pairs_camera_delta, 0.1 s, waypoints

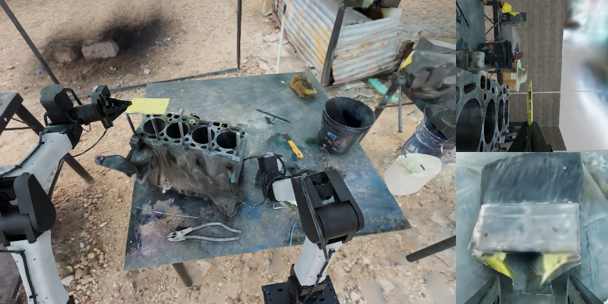R 158 100 935, 11 -6 99, 98 19 -9, 47. L -317 -150 756, 93 -28 23, -1 -65 -76, 2. Camera 799, 0 -64 -77

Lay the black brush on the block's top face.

R: position x=-5 y=-21 z=-11 rotation rx=+0.6 ry=-1.5 rz=-0.6 grip=+3 | L: position x=+0 y=+0 z=+0 rotation rx=-0.1 ry=-0.2 rz=+0.1 grip=-2
